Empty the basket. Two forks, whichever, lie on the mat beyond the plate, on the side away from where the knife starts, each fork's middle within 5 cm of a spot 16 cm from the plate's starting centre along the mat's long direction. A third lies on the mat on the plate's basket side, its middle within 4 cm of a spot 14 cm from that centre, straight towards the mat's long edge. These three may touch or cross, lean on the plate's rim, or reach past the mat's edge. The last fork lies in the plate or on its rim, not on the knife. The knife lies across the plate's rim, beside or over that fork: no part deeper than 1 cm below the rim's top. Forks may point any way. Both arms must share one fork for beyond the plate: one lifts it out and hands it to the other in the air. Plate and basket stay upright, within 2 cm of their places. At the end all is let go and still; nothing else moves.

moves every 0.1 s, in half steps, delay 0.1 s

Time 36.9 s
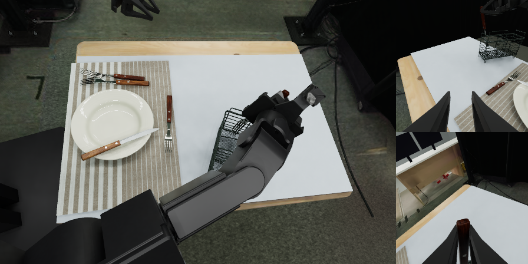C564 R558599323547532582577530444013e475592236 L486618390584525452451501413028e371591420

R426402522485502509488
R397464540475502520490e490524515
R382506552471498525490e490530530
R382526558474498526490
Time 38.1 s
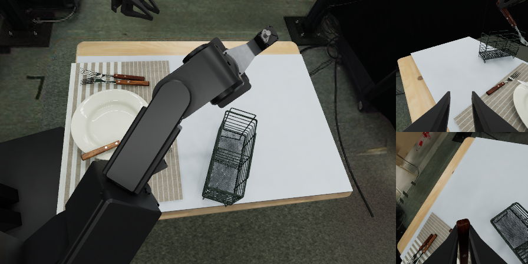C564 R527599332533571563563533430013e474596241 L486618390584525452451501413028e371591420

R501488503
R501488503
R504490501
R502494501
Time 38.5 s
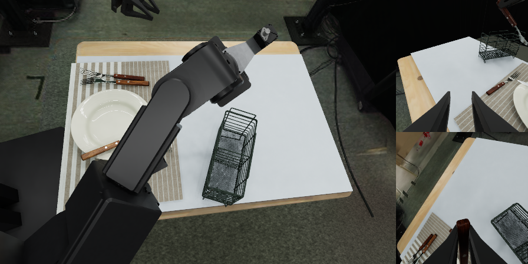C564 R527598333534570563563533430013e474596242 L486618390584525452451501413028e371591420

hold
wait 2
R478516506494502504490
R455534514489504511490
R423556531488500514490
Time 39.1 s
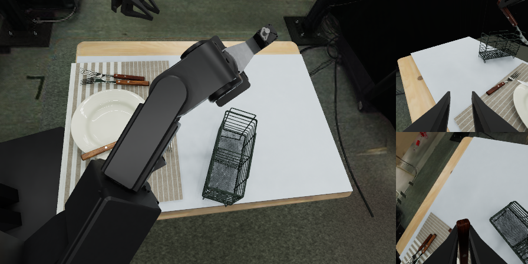C564 R525599332534573559560532426013e474596243 L486618390584525452451501413028e371591420

R402574540484498517490
R391592540482498523490e489520528
R391588540482498523490e494510532
R393580536478498521490
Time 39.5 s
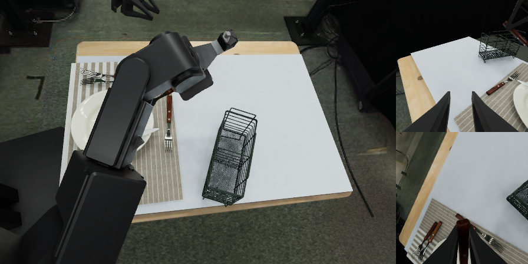C564 R507614339524584548554530421013e472599249 L486618390584525452451501413028e371591420

R391578540481500520490
R395592540482498523490
R406606529479500526490e485514543
R447606513480504522490e493504527
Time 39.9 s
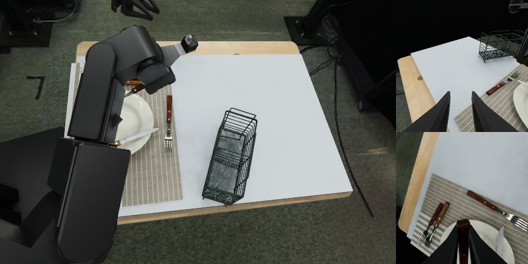C564 R488629346512592537548528417013e470601257 L486618390584525452451501413028e371591420

R481598499481502516490
R502574494488504513490
R495564496494504510490
R486564497496504509490e493510501
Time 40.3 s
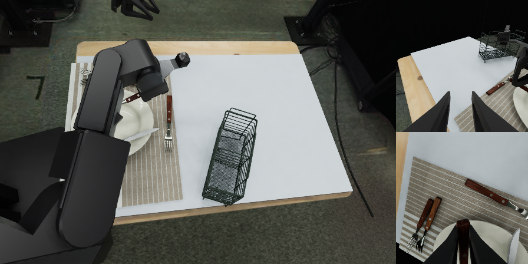C564 R487642346507595529546523414013e469602261 L486618390584525452451501413028e371591420

R486562498497502507490e496508500
R497538490495500502490
R501518492
R500512494499502504516
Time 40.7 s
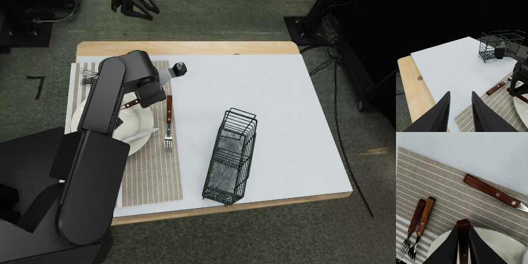C564 R485649347505596529546523414013e468603261 L486618390584525452451501413028e371591420

R498512495499502504516
R500512494499502504514
R500510494
R498510495
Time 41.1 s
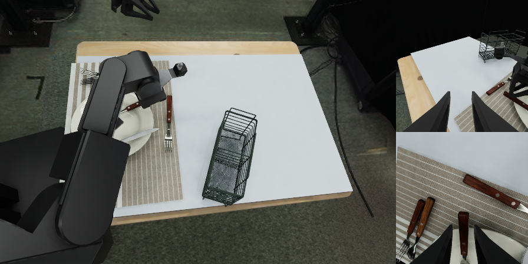C564 R485649347505596528546523414028e468603261 L486618390584525452451501413028e371591420

R497506497
R496506499
R496504499
hold
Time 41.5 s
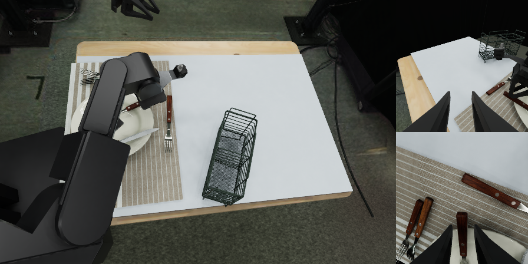C564 R485650346504596528545523414028e468603261 L486618390584525452451501413028e371591420

hold
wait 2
R499468497
R498434495
R504408469504498484500
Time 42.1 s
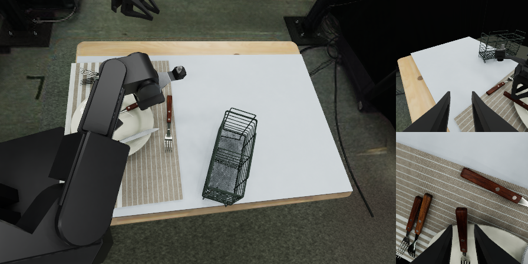C564 R482647345499596527543524413028e469602258 L486618390584525452451501413028e371591420

R514394445508498471500
R502428404511496463500e534456395
R489456388511496457500e518474376
R478468373508494458500
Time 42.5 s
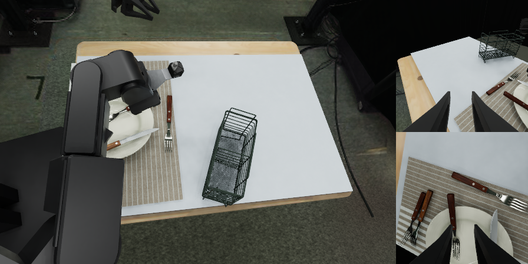C564 R485633328522592532545519413028e473597243 L486618390584525452451501413028e371591420

R470470382512492460500
R461482377509494463500
R467480374509496463500
R470478382510496465500
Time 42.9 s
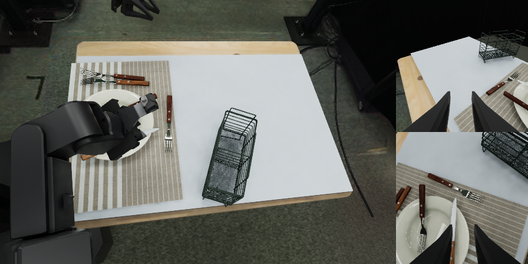C564 R483627304549578539550512414028e468596217 L486618390584525452451501413028e371591420

R470482388508496469500
R476484410506498474500e431502392
R485480429506500479500e438498412
R491488464504500491500
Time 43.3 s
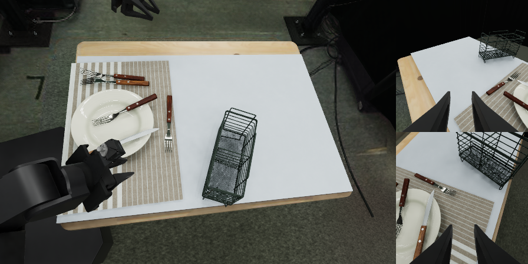C564 R479625285563564544553505415028e457596197 L486618390584525452451501413028e371591420

R495492485
R502490501
R501490503
R501490503
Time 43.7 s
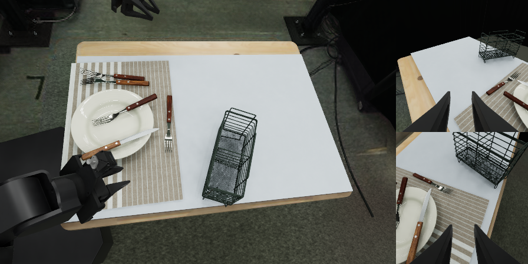C564 R478625283563565543553505415028e454596193 L486618390584525452451501413028e371591420

R501490503
R503490503
R504492501
R502496501
hold
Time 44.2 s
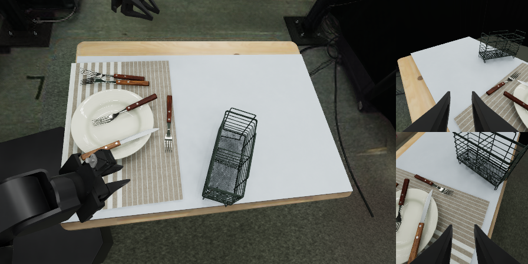C564 R479624284563564544553505416028e454596193 L486618390584525452451501413028e371591420

hold
hold
hold
hold
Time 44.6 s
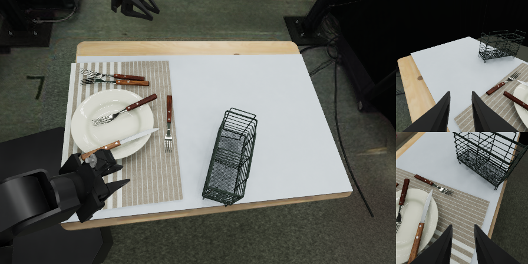C564 R478624284563564544553505416028e454596193 L486618390584525453451501413028e371591420

hold
hold
hold
hold
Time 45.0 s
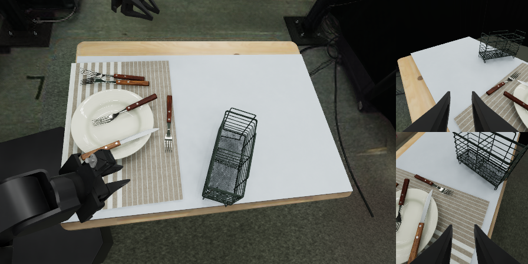C564 R479624284563564543553505415028e454596193 L486618390584525452451501413028e371591420

hold
hold
hold
hold
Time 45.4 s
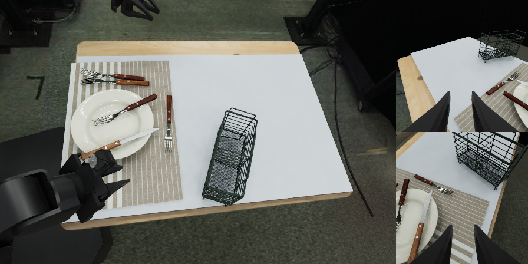C564 R479624284563564543553505415028e454596193 L486618390584525452451501413028e371591420

done
